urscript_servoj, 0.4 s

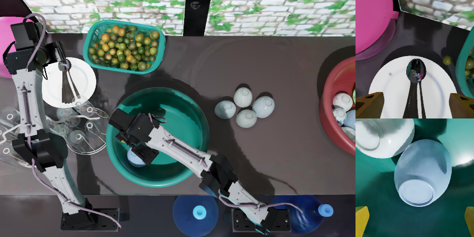R joints 59 142 141 -81 -9 98, 242 141 109, -7 22 -97, -63 -77 -13, 93. L joints 13 131 139 -60 -2 -4, 557 449 230, 59 18 -79, 31 -95 1, 62. Camera 26 -8 1084, 32 0 -95, 0 -100 0
servoj([1.0221, 2.4699, 2.4588, -1.4053, -0.1651, 1.7082]) # right
rq_move(3) # right
servoj([0.2347, 2.2794, 2.4190, -1.0483, -0.0334, -0.0706]) # left
rq_move(86) # left

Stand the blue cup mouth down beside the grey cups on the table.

servoj([1.0330, 2.5058, 2.4885, -1.4221, -0.1516, 1.7105]) # right
rq_move(0) # right
